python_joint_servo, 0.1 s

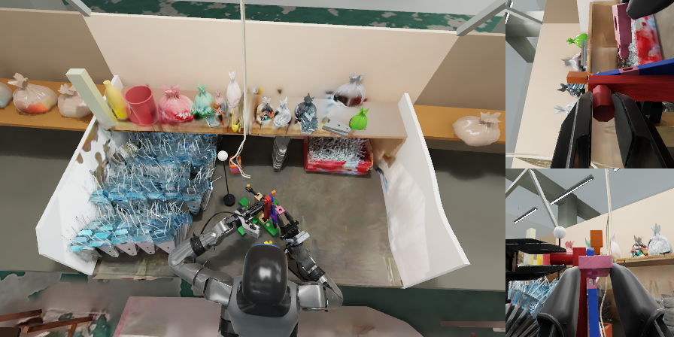R joints -19 -35 32 -20 26 -36 -5, 272 -50 232, 58 47 67, 62 -78 1, 23. L joints -44 67 -24 -40 14 10 -18, 293 23 254, 62 -78 2, 2 -1 -100, 16. Camera -134 31 1120, 56 4 -83, 7 -100 1
right.servo_j([-0.325, -0.613, 0.555, -0.357, 0.459, -0.629, -0.095])
right.gripper.move(0.023)
left.servo_j([-0.767, 1.177, -0.412, -0.694, 0.249, 0.172, -0.320])
left.gripper.move(0.016)

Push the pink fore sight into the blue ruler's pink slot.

right.servo_j([-0.350, -0.588, 0.561, -0.298, 0.447, -0.661, -0.075])
right.gripper.move(0.000)
left.gripper.move(0.000)
